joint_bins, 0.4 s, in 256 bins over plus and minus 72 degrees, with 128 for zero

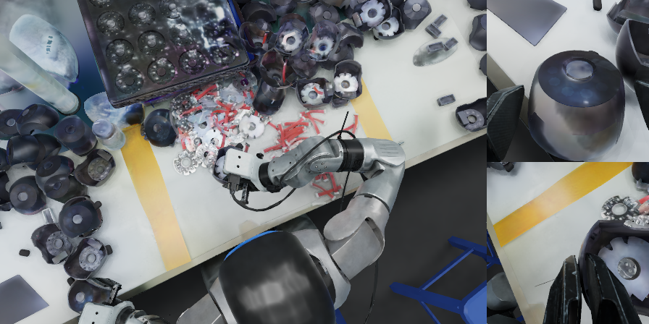R joints -36 -54 31 -41 98 54 -24, 208 -8 119, 30 70 -65, 78 -57 -25, 6. L joints 42 19 23 -26 -43 8 20, 133 382 37, 66 62 -41, 69 -73 1, 81. Camera 102 8 958, 15 -8 -99, -47 -88 0

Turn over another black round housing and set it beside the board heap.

179 107 80 123 131 119 149 0 125 129 128 133 128 127 127 185
